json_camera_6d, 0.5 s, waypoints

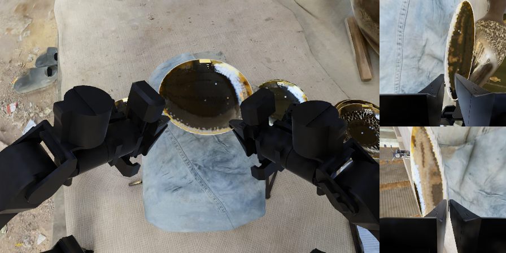R 92 -4 523, -58 -36 73, 26 77 59, 2. L -51 -7 496, 63 -27 73, 37 -72 -59, 13. Camera 823, 1 -49 -87
{"right": {"position": [0.092, -0.004, 0.523], "rotation": [0.771, -0.530, 0.353, 0.256, 0.766, 0.590], "gripper": 0.002}, "left": {"position": [-0.051, -0.007, 0.496], "rotation": [-0.681, -0.642, 0.351, 0.370, -0.716, -0.591], "gripper": 0.013}}

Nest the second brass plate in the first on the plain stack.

{"right": {"position": [0.228, -0.107, 0.572], "rotation": [0.975, -0.177, 0.132, 0.076, 0.831, 0.551], "gripper": 0.000}, "left": {"position": [-0.052, -0.007, 0.496], "rotation": [-0.682, -0.642, 0.351, 0.373, -0.718, -0.588], "gripper": 0.013}}
